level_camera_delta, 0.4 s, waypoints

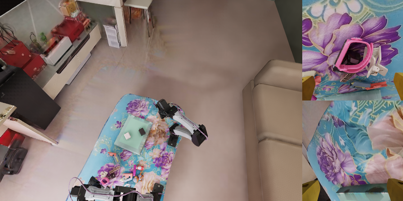R 70 1137 624, -30 80 51, 44 59 -68, 74. L -341 1188 73, 10 94 34, -88 -8 47, 92. Camera 1269, 0 84 54, 100 0 0

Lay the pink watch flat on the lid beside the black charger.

R500500500500500500501 L497503498494466469502
